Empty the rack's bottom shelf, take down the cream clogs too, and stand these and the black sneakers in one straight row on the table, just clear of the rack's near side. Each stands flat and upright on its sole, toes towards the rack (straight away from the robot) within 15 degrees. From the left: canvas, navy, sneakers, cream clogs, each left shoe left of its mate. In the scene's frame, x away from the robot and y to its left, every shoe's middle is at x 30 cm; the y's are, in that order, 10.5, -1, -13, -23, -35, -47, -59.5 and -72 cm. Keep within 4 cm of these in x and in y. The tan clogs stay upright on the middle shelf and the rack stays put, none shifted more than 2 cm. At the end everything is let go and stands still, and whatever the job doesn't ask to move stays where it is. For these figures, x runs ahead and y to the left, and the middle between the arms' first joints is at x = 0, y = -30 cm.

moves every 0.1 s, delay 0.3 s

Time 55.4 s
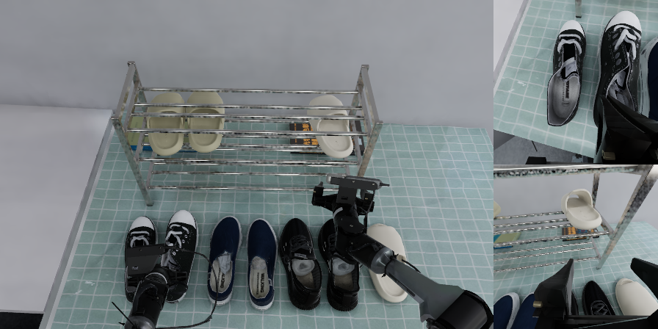C553 R562724404513545588599499485099 L441761355490583555599505511003

R499489524508503499500 L501517496
R501489520507503499500 L501517495497500499498
R503489517506503499500 L501515495496500499530
R505490514505503500500 L501512495496499499530
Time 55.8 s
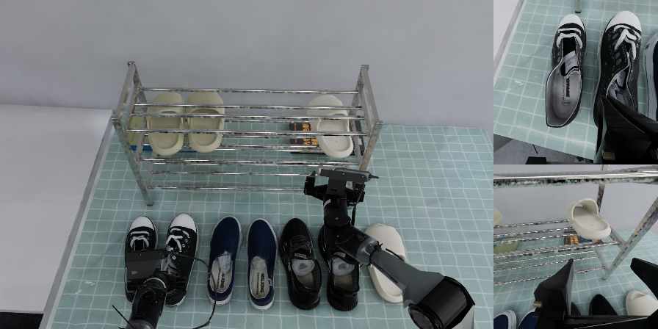C553 R559723412515539591599498484099 L441764355491583556599504509003

R506490513505503500500 L500514493495500500520
R506490512505503500500 L499517488492499500500
R505490511505503500500 L499519486491500501500
R506490511504503499500 L498520485490500501500
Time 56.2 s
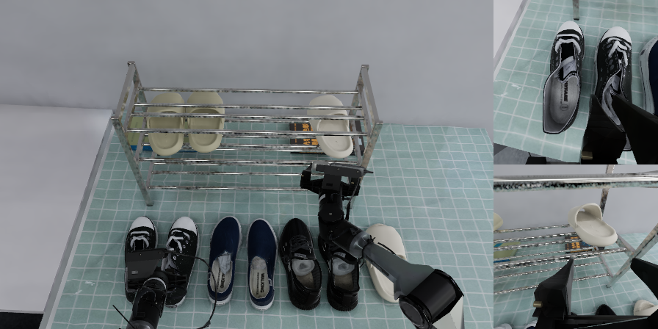C553 R557723417516535592599498483099 L442763357492580560600503510031

R506491509504503499500 L498518486491500501500
R507491506503503500500 L499514489493500500500
R508491504503503500500 L500509492495500500500
R508490503503503500500 L500505496
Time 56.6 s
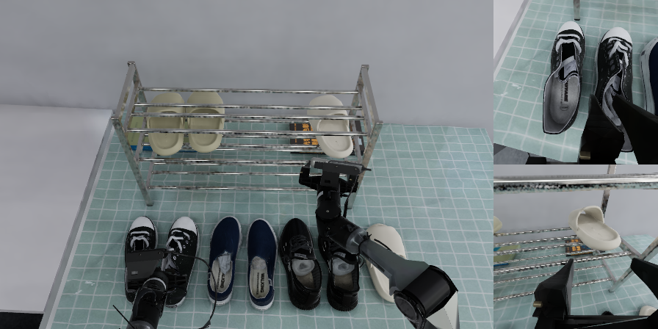C553 R557723420517532593599498483099 L441764356492580559599503510032

R508490503503503500500 L500502498
R507491502502503500500
R506492502
R504495501
